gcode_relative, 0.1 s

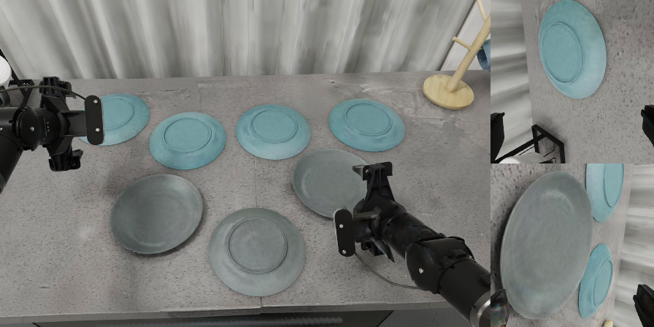R 378 -224 94, 83 15 -54, 53 9 84, 98. L 521 308 151, 73 4 -68, -68 -4 -73, 98. Camera 13 -5 657, 62 -2 -78, -3 -100 0

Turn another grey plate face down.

T1 G91 G1 X0.0 Y0.0 Z0.0 A0.0 B0.0 C0.0 S98.1
T2 G91 G1 X0.0 Y0.0 Z0.0 A0.0 B0.0 C0.0 S98.3
